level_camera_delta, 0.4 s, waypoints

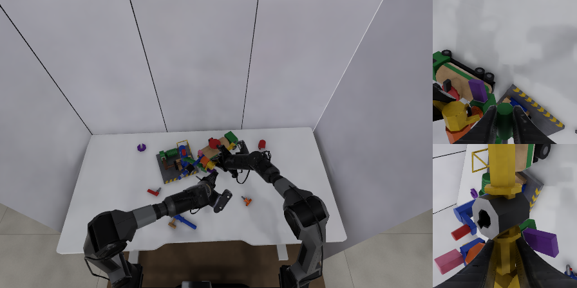R -4 882 508, -68 63 38, 41 75 -52, 16. L -40 870 395, 8 84 54, -58 48 -66, 13. Camera 1071, 0 83 56, 100 1 0

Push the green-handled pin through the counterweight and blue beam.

R500500500500500500484 L496495507503500499487
